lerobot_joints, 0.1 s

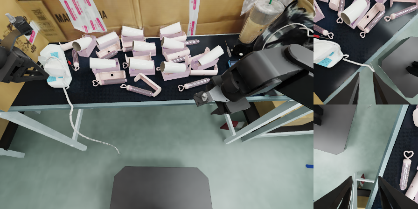R joints -45 43 59 -114 -59 50 85, 423 -137 108, 7 21 -98, 93 33 14, 42. L joints 15 -71 -16 110 75 -16 -71, 479 356 181, 33 -27 -90, -64 -77 0, 22. Torso joints 77. Base. Camera 217 24 484, 48 1 -88, 2 -100 0
{"right_j1.pos": -45.3, "right_j2.pos": 43.1, "right_j3.pos": 59.4, "right_j4.pos": -114.2, "right_j5.pos": -58.9, "right_j6.pos": 49.9, "right_j7.pos": 85.3, "right_grip.pos": 42, "left_j1.pos": 15.1, "left_j2.pos": -71.1, "left_j3.pos": -15.6, "left_j4.pos": 109.6, "left_j5.pos": 74.6, "left_j6.pos": -15.7, "left_j7.pos": -71.2, "left_grip.pos": 22, "t1.pos": 76.9, "forward.pos": 0.0, "left.pos": 0.0, "turn_left.pos": 0.0}

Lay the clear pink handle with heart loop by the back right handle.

{"right_j1.pos": -45.3, "right_j2.pos": 43.1, "right_j3.pos": 59.4, "right_j4.pos": -114.2, "right_j5.pos": -58.9, "right_j6.pos": 49.9, "right_j7.pos": 85.3, "right_grip.pos": 41, "left_j1.pos": 15.1, "left_j2.pos": -71.1, "left_j3.pos": -15.6, "left_j4.pos": 109.6, "left_j5.pos": 74.6, "left_j6.pos": -15.7, "left_j7.pos": -71.2, "left_grip.pos": 21, "t1.pos": 76.9, "forward.pos": 10.1, "left.pos": -0.4, "turn_left.pos": 0.0}
